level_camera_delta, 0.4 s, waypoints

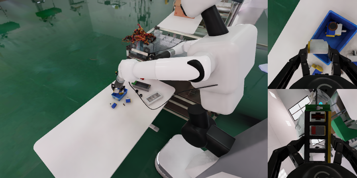R 95 598 839, -79 2 -61, 34 85 -42, 64. L -161 902 863, -26 91 33, 96 27 2, 48. Camera 997, 0 71 70, 100 0 0

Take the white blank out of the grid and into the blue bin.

R500500500500500500484 L503529499500500499484
